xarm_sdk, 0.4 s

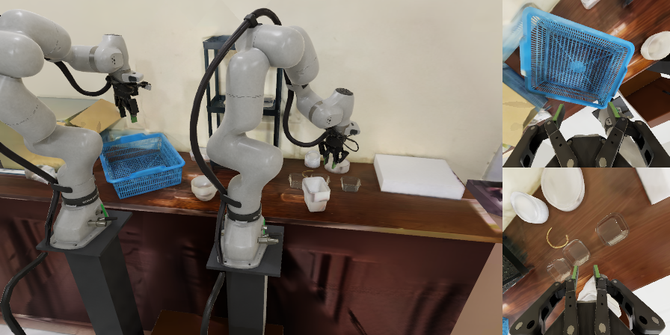R 385 -623 136, 18 2 -98, -57 -82 -12, 37. L 347 258 303, 0 0 -100, -57 -82 0, 90. Camera -874 -454 799, 86 12 -49, 14 -99 0
right.set_servo_cartesian([384.8, -623.3, 136.1, -172.9, -7.6, -35.7])
right.set_gripper_position(343)
left.set_servo_cartesian([346.7, 257.7, 302.6, 179.8, 0.2, -34.9])
left.set_gripper_position(845)

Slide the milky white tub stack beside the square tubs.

right.set_servo_cartesian([332.3, -569.8, 145.0, -180.5, -1.6, -61.0])
right.set_gripper_position(403)
left.set_servo_cartesian([346.8, 257.8, 302.6, 179.8, 0.2, -34.9])
left.set_gripper_position(850)
